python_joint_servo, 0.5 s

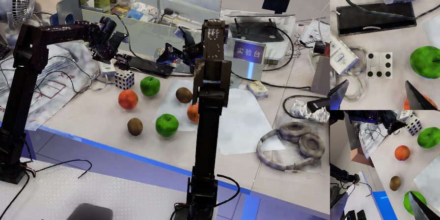R joints 8 102 100 -68 -53 -17, 357 -106 254, 6 82 -56, 60 -48 -64, 87. L joints -16 122 104 -38 -1 2, 524 141 117, 52 -16 -84, -31 -95 -1, 87. Camera -703 -394 952, 75 21 -62, 27 -96 0
right.servo_j([0.147, 1.784, 1.750, -1.185, -0.927, -0.289])
right.gripper.move(0.087)
left.servo_j([-0.288, 2.123, 1.820, -0.657, -0.010, 0.027])
left.gripper.move(0.087)

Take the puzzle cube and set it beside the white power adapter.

right.gripper.move(0.088)
left.servo_j([-0.288, 2.095, 1.848, -0.728, -0.009, 0.025])
left.gripper.move(0.088)
